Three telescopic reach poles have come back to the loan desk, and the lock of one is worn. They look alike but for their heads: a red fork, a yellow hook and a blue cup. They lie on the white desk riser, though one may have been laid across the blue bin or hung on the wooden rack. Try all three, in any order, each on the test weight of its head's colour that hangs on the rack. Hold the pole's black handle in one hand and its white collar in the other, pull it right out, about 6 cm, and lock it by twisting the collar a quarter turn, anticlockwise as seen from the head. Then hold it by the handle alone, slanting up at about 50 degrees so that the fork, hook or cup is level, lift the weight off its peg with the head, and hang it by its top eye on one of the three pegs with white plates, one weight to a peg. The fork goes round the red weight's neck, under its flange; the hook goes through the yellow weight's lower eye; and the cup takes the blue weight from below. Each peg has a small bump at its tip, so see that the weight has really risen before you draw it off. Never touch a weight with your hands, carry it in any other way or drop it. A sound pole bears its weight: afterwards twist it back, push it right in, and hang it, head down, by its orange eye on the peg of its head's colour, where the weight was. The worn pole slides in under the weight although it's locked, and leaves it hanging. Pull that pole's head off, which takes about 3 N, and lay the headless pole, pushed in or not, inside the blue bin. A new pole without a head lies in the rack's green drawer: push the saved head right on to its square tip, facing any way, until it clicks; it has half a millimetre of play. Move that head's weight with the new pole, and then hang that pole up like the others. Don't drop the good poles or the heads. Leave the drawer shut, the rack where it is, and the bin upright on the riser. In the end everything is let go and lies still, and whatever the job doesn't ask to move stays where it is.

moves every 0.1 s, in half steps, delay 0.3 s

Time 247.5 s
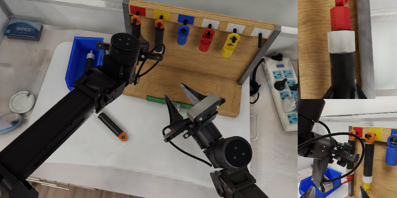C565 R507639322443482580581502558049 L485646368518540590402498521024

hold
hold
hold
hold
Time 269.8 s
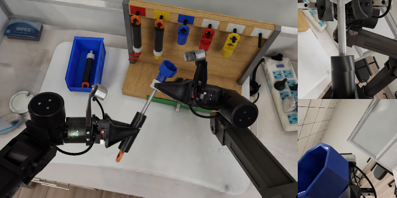C565 R494629319405471507478583551026 L486641297598520509521417449024

L501500496
L501500496
L501500496
L501500496
L501500496500502500523
L501500496500502500523
L500500500500500500518
R487504488503496497490 L495506524503486503500
R485506485503494495490 L495504524503486503500
R489506488501494496490 L498504519502488502500
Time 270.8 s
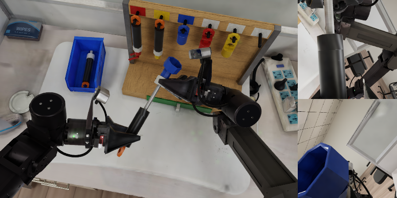C565 R497629321406469511479584551026 L487640293598518501516416449043

R496506493 L499502513502492502500
R498504492496502489490 L498500509509490512500
R500504490492506479490 L495502505515488523500
R499502496489510476490 L494504501518486529500
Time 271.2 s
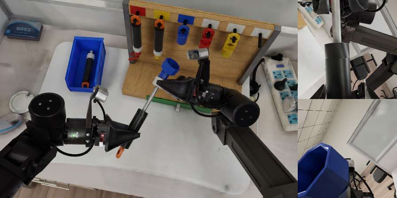C565 R495629321405470510479583551026 L487641295598519506519416449045

R499506504487512476490 L496510501517484531500
R499512506484512475490 L497510503517484533500
R499508506487514476490 L497508505517482533500
R499504504489512476490 L495508505517482533500
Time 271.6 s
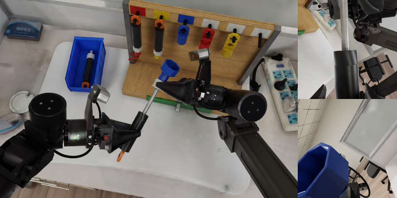C565 R495628319403481515490588547026 L486641296594531515534425443045

R498506502489512476490 L495508505517482533500
R498510500486510474490 L493508506517482533500
R500510498486510474490 L493508508517482533500
R500514498486510474490 L493508508517482533500
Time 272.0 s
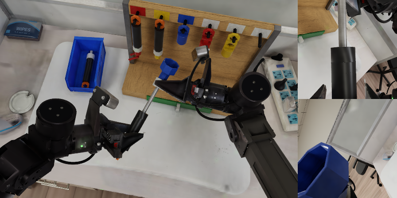C565 R495628320403498524507592539026 L486641296584546529553441440045

R498516500484508475490 L493508508518482535500
R498512500484508475490 L491508508518482535500
R500512500485508477490 L491506508519480533500
R500514498489504486490 L491506506513486522500
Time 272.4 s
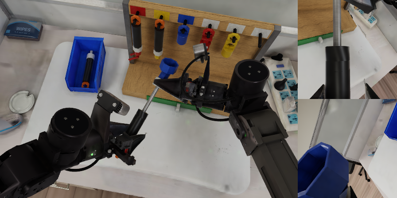C565 R496629320406516532525592529026 L486641296570558542569460440045

R498510498495500495490 L491504506504492511500
R496506499 L493502506
R496500499 L497500503
R496500499
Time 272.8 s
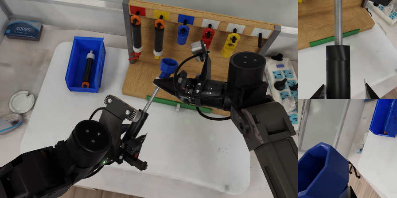C565 R496630320411530535538590520026 L486642297556564552579478443045

R495500497
R495498497
R495498497
R498498498
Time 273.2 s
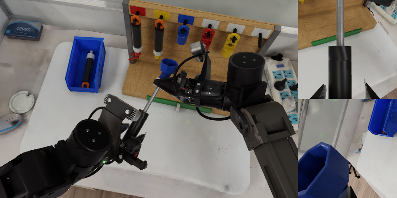C565 R496631321412530536539590520026 L486642297555565553580478443045

hold
hold
hold
hold
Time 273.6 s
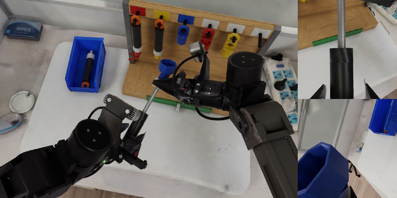C565 R496631320411530534538590520026 L485642297555565553580479444045

L503498505502502498500
L506496509502506498500
L508496510502506498500
L507498505
L503498503502502500500
